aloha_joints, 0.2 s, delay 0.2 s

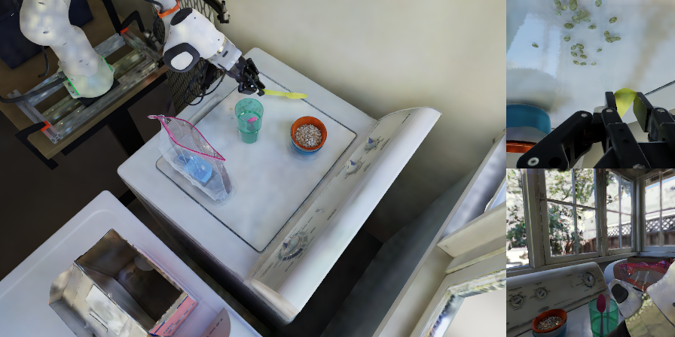R joints 47 23 -20 -141 -18 205 13, 530 329 64, 55 35 -76, -56 82 -3, 21. Camera 1019 -249 984, -30 33 -89, 74 67 0
[0.821, 0.402, -0.345, -2.462, -0.306, 3.584, 0.229, 0.24]

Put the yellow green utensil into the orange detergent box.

[0.786, 0.169, -0.370, -2.487, -0.404, 3.334, 0.157, 0.00]
